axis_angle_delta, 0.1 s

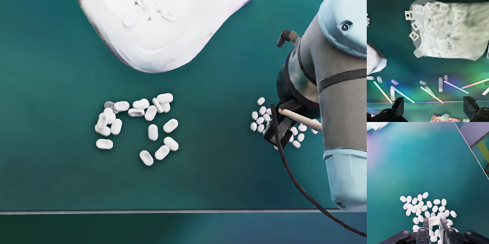R 319 -157 22, 0 0 -100, -85 52 0, 20. L 371 362 418, 47 0 -88, -1 100 0, 87. Camera 96 41 790, 27 -8 -96, 0 -100 9

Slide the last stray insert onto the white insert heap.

right position: 0.0 1.1 0.9; rotation: 0.05 -1.00 -0.02 0.2; gripper: 0.0
left gripper: 8.7
